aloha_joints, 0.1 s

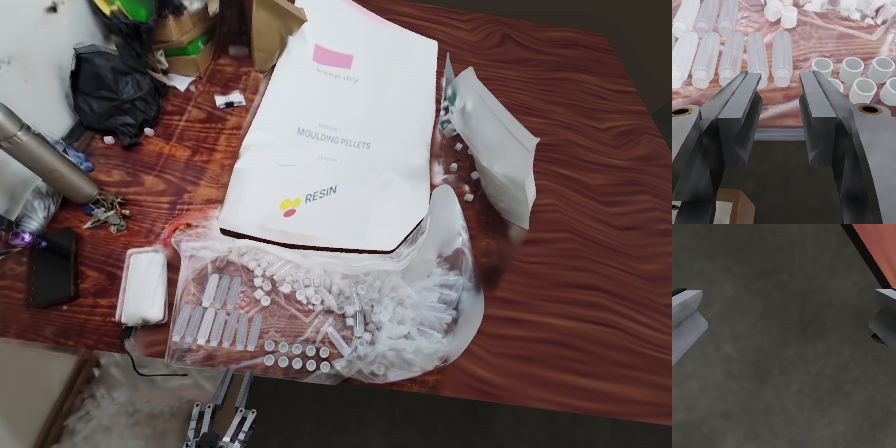R joints 135 -26 -88 -123 83 131 13, 312 -482 148, 29 -4 -96, 60 -77 21, 83. L joints 23 104 20 -57 -15 70 -111, 532 -15 60, 82 -16 -54, -19 -98 0, 22. Camera 527 -132 651, 46 -12 -88, -8 -99 9
[0.397, 1.821, 0.355, -0.998, -0.264, 1.219, -1.938, 0.27, 2.357, -0.457, -1.537, -2.144, 1.449, 2.280, 0.228, 1.00]

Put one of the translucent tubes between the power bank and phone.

[0.402, 1.829, 0.365, -0.959, -0.268, 1.187, -1.938, 0.25, 2.357, -0.462, -1.539, -2.150, 1.448, 2.282, 0.236, 1.00]
